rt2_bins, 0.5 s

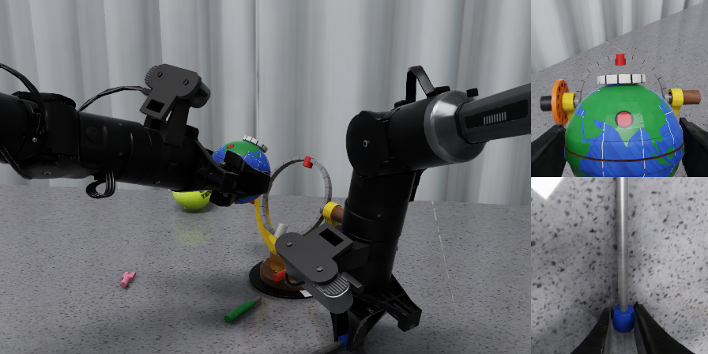R 290 -96 14, 14 10 -98, 72 67 17, 13. L 364 40 166, 72 -60 -35, -65 -76 -4, 73. Camera -311 -83 391, 94 12 -32, 13 -99 0

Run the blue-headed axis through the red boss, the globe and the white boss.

0 110 114 141 130 124 128 255 128 128 128 128 128 128 171
